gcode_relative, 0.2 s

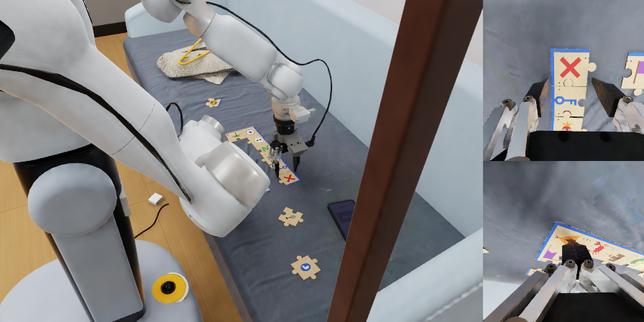R 397 85 11, 42 22 -88, -47 89 -1, 0. L 559 101 13, 0 -14 -99, -100 -5 1, 60. Camera 81 -682 823, 30 70 -64, 92 -40 -1

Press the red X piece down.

T2 G91 G1 X1.2 Y-2.9 Z4.2 A0.1 B-0.3 C0.0 S20.2
